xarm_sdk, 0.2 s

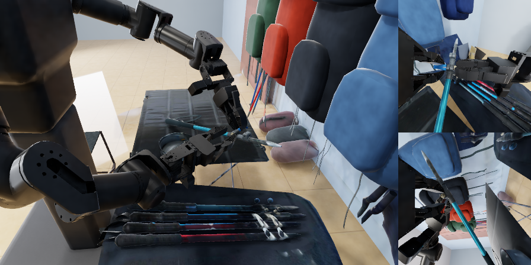R 531 -30 192, 80 60 3, -59 78 20, 32. L 580 7 194, 33 -69 -65, -38 53 -76, 18. Camera 384 -659 627, 7 83 -56, 100 -8 0
right.set_servo_cartesian([531.3, -30.2, 192.1, 82.4, 78.5, 119.5])
right.set_gripper_position(288)
left.set_servo_cartesian([579.7, 7.4, 194.3, -130.4, -4.7, -150.0])
left.set_gripper_position(159)

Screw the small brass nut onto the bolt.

right.set_servo_cartesian([532.7, -33.0, 188.9, -85.2, 74.9, -48.2])
right.set_gripper_position(300)
left.set_servo_cartesian([579.6, 7.5, 194.0, -130.3, -4.7, -150.0])
left.set_gripper_position(0)
